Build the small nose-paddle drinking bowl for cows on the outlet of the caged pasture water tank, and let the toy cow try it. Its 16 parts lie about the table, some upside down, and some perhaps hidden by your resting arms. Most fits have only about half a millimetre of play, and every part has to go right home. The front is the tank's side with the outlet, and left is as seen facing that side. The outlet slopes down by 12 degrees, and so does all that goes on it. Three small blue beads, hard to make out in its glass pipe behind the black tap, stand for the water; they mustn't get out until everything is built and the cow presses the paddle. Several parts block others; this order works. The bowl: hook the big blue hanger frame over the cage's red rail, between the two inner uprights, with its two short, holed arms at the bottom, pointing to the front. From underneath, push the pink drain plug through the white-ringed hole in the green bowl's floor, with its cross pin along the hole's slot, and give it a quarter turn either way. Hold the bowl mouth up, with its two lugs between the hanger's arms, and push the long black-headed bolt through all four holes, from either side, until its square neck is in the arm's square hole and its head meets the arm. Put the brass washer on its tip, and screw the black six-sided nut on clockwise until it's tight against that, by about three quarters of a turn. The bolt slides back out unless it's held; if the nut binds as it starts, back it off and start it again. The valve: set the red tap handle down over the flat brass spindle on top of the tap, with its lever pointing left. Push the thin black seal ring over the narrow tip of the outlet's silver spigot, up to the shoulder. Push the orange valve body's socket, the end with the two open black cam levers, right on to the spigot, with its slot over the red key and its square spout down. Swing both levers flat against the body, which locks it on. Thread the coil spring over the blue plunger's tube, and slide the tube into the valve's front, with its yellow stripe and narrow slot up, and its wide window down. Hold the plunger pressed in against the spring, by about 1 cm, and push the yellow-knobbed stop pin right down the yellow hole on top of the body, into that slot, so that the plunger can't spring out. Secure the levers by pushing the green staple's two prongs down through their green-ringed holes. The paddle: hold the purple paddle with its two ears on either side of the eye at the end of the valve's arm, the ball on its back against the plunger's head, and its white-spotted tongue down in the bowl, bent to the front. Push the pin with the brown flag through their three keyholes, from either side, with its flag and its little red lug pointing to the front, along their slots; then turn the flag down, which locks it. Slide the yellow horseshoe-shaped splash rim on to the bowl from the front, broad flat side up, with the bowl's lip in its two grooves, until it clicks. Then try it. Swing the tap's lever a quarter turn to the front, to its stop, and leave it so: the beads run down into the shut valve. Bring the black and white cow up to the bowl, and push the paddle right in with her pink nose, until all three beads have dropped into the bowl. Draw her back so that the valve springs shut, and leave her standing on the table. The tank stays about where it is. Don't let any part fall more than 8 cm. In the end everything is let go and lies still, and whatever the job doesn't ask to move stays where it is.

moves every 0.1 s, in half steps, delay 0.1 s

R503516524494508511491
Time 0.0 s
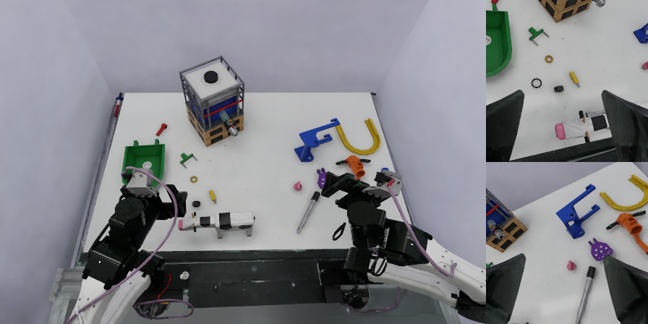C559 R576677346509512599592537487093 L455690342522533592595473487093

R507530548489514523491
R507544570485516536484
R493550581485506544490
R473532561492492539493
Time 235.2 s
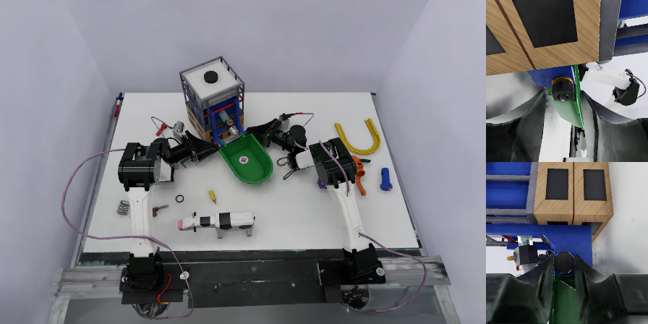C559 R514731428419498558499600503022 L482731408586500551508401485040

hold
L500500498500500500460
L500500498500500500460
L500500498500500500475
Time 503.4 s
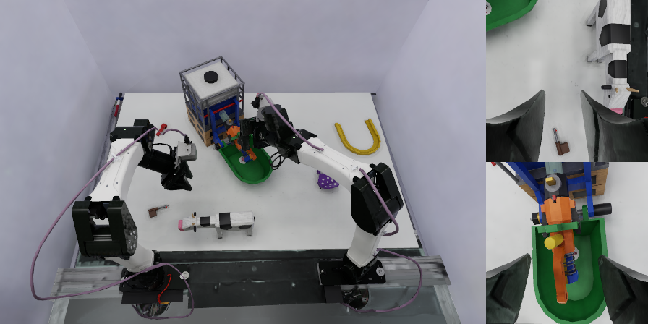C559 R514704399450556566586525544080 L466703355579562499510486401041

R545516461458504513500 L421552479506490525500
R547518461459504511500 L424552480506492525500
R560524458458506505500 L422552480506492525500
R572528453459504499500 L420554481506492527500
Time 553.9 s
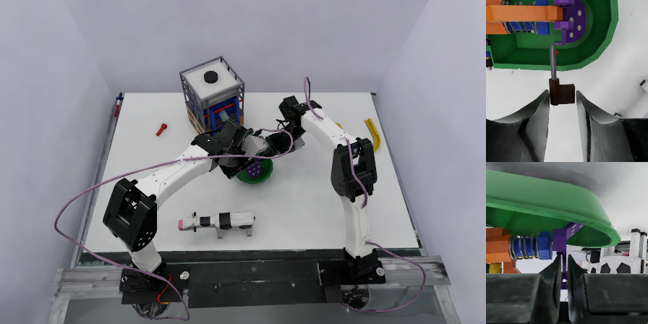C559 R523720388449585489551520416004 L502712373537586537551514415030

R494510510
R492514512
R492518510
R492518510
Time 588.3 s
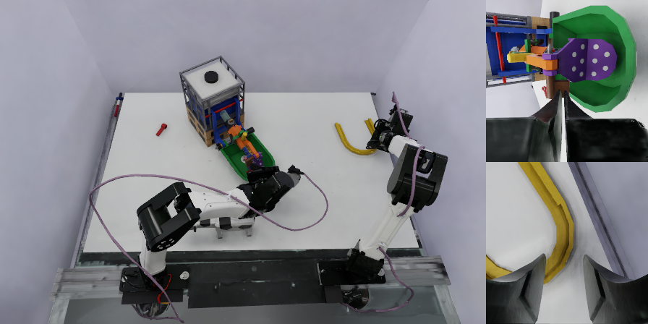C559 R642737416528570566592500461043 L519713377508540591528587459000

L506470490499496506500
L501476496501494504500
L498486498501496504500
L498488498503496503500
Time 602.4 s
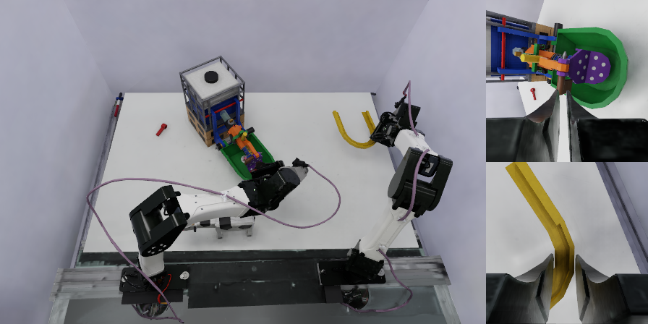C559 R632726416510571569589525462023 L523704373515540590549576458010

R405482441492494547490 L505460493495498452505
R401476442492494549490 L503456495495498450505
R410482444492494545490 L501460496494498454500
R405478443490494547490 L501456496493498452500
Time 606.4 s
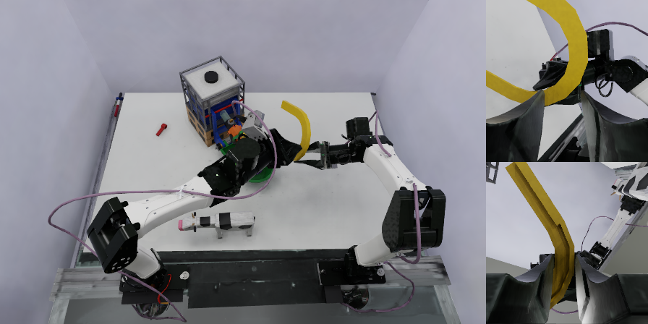C559 R545686368407536511505540408023 L541667367570511570552425460042

R482488463455494518490 L498476500503500493500
R482488467457494518490 L498490498
R482490467457494518490 L498494498
R480488466455494518490 L498496498
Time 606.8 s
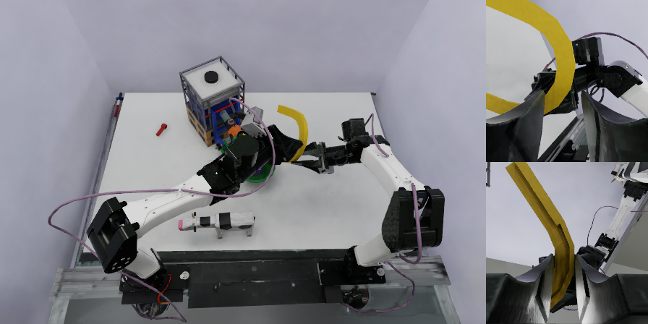C559 R542685366406534506504529404023 L541665368571508570550423459042

R480488466453494519490 L498496498
R485492469458494515490 L498496498
R492494471464494514490 L496496499
R494498473470494513490 L498496498
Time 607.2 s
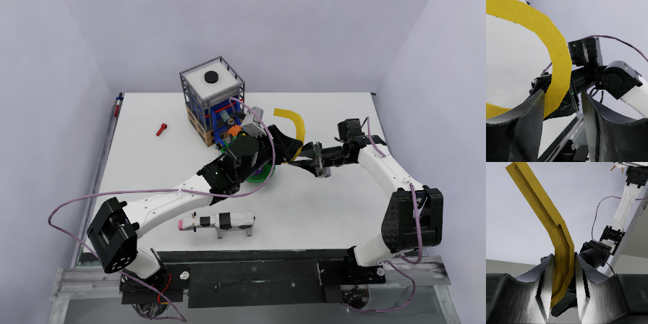C559 R540684364405532502504520402023 L541665368571508570550423459042

R497498476474496512490 L498496498
R497498478476496511490
R497498478478496511490
R497500478480496511490
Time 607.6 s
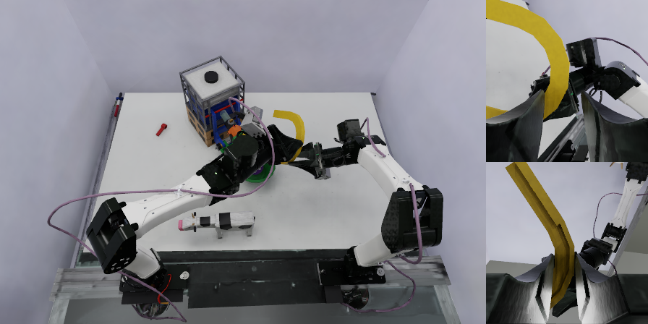C559 R540683363405531501504516401023 L541664367571508570549423459042

R497500484483496508490
R498500490489498507490
hold
hold
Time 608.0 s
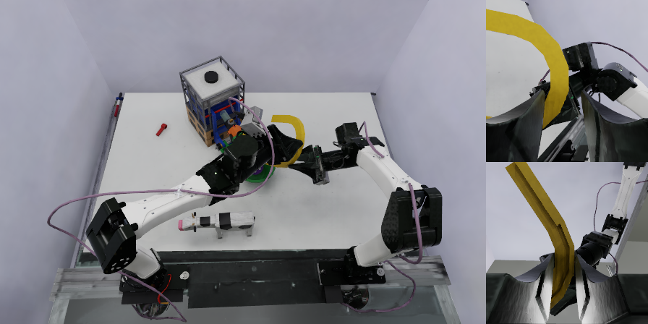C559 R539683361404527497506509401023 L541664367571508570549423459042

hold
R501502504
R501502504
hold
hold
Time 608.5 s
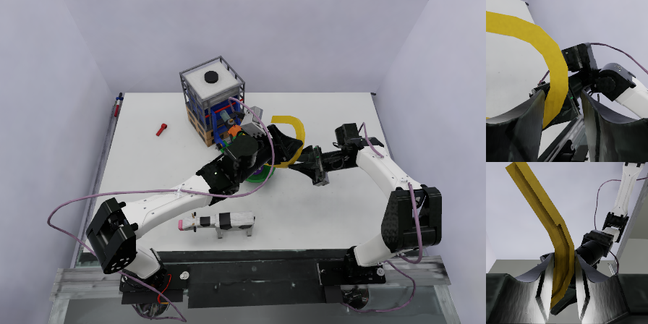C559 R539683361404526497506508400023 L541664367571507570549423459042

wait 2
L508508510
L514512517
L518516525496500501500
L521526528
L525532527495502503500
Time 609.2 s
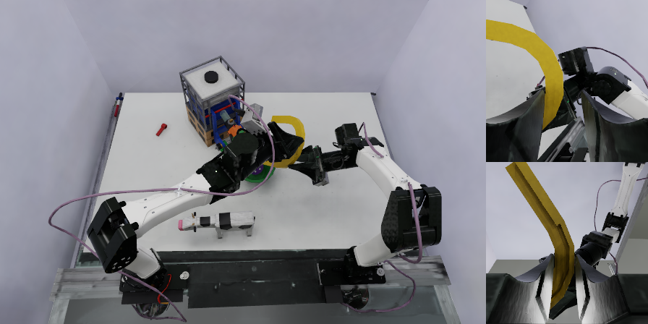C559 R539683361404526497506508400023 L542662369570506571548423459042

L523532521
L523526520
L522522518
L523520520
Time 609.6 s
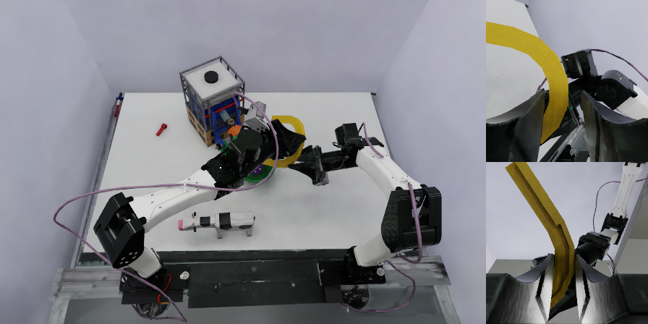C559 R539683361404526497506508400023 L544664372570507571549423459042

L518522516
L513522513
L510522510
L510520508
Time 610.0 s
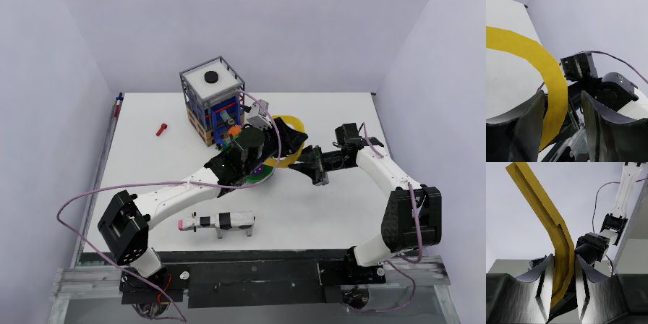C559 R539683361404526497506508400023 L545664373571508570549423459042

L510520508
L510522508
L508520508
L505510505
hold
L500494500
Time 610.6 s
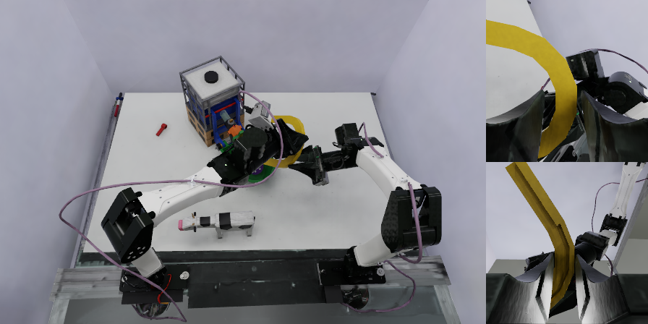C559 R539683361404526497506508400023 L546667374571510570550423460042

L500494498
hold
hold
hold
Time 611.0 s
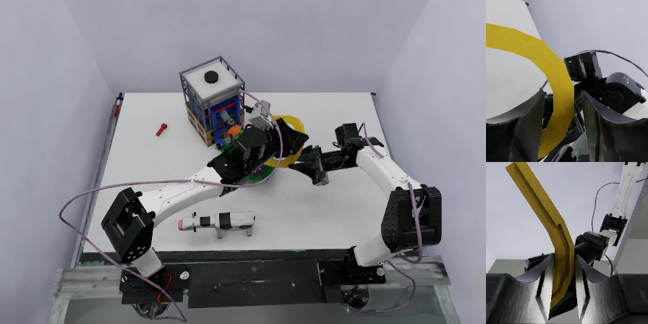C559 R539683361404526497506508400023 L547666374571509570549423460042

L500502498500500502460
L500502498500500502460
L500502498500500502472
L500502498500500502477
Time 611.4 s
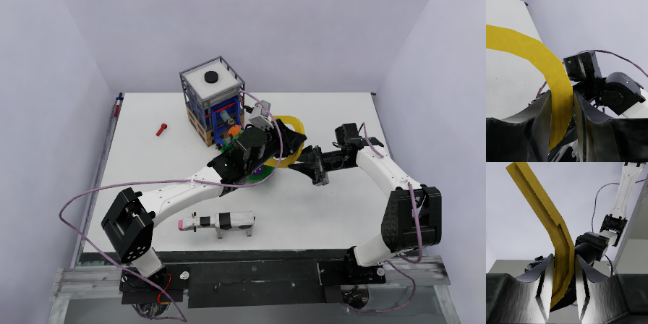C559 R539683361404527497505508400023 L547666374571508570549423459024

L498502498500498500477
L500502498500498500477
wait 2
L497502503
L497502503
L497504503
L496504501
L496504501
L496504501
L498502500
L498502500
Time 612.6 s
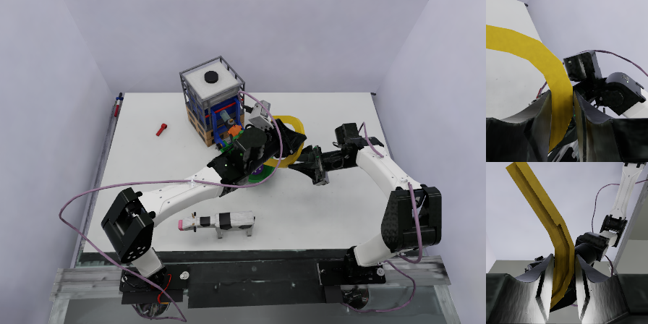C559 R539683361404527497505508400023 L547666374571508570549423459024

hold
L497502503
L497502503
R500500498500500500514 L497502503
R500500498500500500514
R500500498500500500513
L503498495
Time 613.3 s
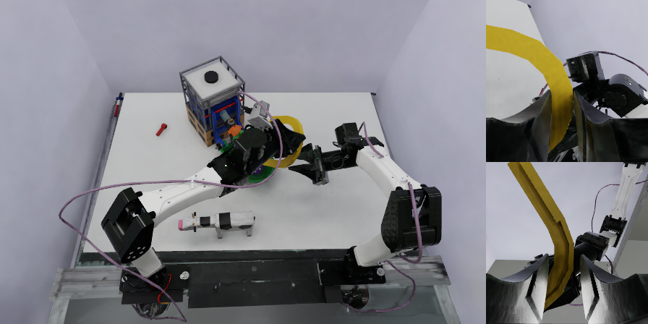C559 R539683361404527497506509401036 L546667375569509572551423461024

L505492493502506500490
L505490493502506500490
L505492495502506500490
R512498499 L505490493
R523494501 L505490495
R537492500 L503490495
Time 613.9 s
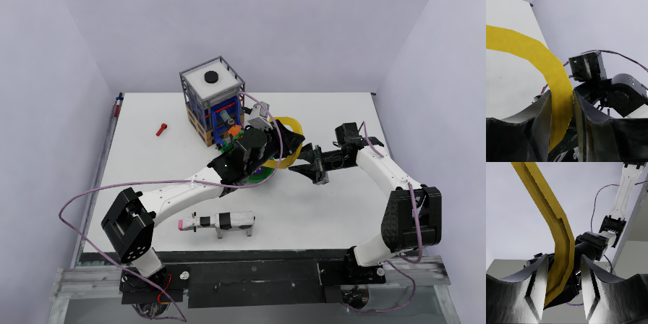C559 R540682361404527497506511401036 L546668374570510571550423461024

R544494503 L502490498
R540500497492500500500 L502490500
R535500490490500500500 L500490500
R528498488492500500500 L500490500
